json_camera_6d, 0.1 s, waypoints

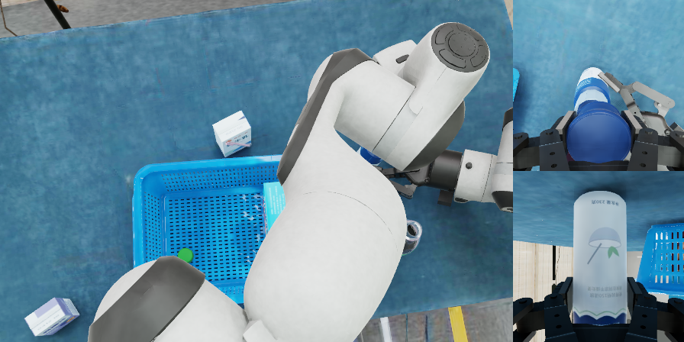R 228 -30 1042, -92 -21 33, -30 92 -24, 45. L 231 -62 937, -1 25 97, 91 -40 11, 41. Camera 1086, 0 -26 -97
{"right": {"position": [0.228, -0.030, 1.042], "rotation": [0.253, 0.325, 0.912, -0.301, 0.922, -0.245], "gripper": 0.045}, "left": {"position": [0.231, -0.062, 0.937], "rotation": [-0.410, -0.884, 0.222, 0.912, -0.396, 0.109], "gripper": 0.041}}

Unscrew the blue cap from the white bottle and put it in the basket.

{"right": {"position": [0.227, -0.028, 1.042], "rotation": [0.255, 0.321, 0.912, -0.291, 0.925, -0.245], "gripper": 0.005}, "left": {"position": [0.224, -0.058, 0.921], "rotation": [-0.453, -0.858, 0.240, 0.891, -0.438, 0.115], "gripper": 0.001}}
